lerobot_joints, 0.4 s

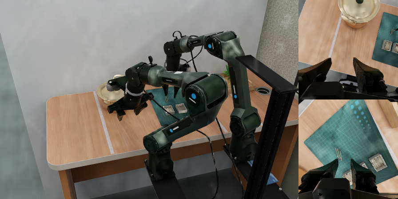R joints 20 114 -81 -1 61 59, 362 -14 42, 4 2 -100, -60 -80 -4, 33. L joints 26 51 -29 -6 52 13, 168 219 112, 37 10 -92, 27 -96 0, 60. Camera -690 379 734, 81 -23 -54, -27 -96 0
{"right_j1.pos": 20.4, "right_j2.pos": 114.4, "right_j3.pos": -81.1, "right_j4.pos": -0.6, "right_j5.pos": 61.0, "right_j6.pos": 58.5, "right_grip.pos": 33, "left_j1.pos": 25.6, "left_j2.pos": 50.5, "left_j3.pos": -29.2, "left_j4.pos": -5.8, "left_j5.pos": 52.1, "left_j6.pos": 13.2, "left_grip.pos": 60}

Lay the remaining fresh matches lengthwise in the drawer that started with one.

{"right_j1.pos": 20.3, "right_j2.pos": 118.1, "right_j3.pos": -87.3, "right_j4.pos": 0.3, "right_j5.pos": 62.6, "right_j6.pos": 72.6, "right_grip.pos": 33, "left_j1.pos": 25.6, "left_j2.pos": 50.5, "left_j3.pos": -29.2, "left_j4.pos": -5.8, "left_j5.pos": 52.1, "left_j6.pos": 13.2, "left_grip.pos": 60}
